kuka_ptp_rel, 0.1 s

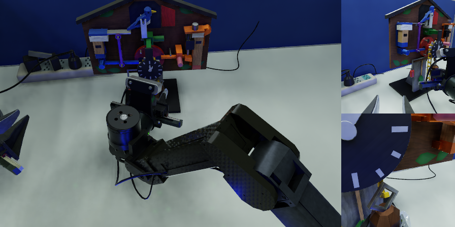R joints 48 147 97 53 75 -2, 497 3 106, 90 -44 -2, -44 -90 1, 24. L joints 17 97 21 92 54 -11, 366 269 188, 79 -60 14, -61 -79 0, 22. Camera -43 22 618, 68 -6 -73, -9 -100 0

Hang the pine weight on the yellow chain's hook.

R: PTP_REL {A1 0.05, A2 -0.10, A3 -0.16, A4 0.06, A5 0.07, A6 -0.03}
R: GRIP(0.0)
L: GRIP(21.1)
